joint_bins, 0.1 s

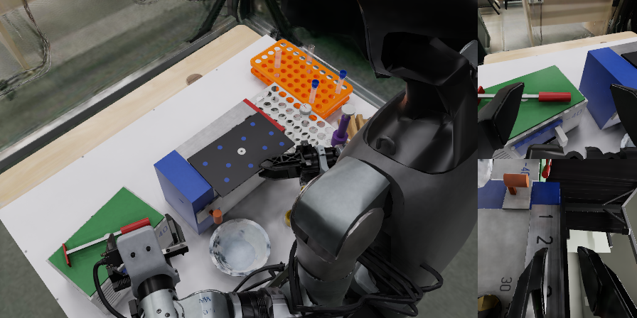R joints -5 -20 42 -3 -88 -10 -20, 189 49 141, 56 83 -1, 1 1 100, 26. L joints -4 10 62 -18 1 23 -81, 219 287 181, 90 -34 -26, -35 -94 1, 82. Camera -75 345 773, 41 -36 -84, -66 -75 0

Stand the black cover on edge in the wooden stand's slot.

128 128 128 128 128 129 128 80 128 128 128 128 128 128 128 255
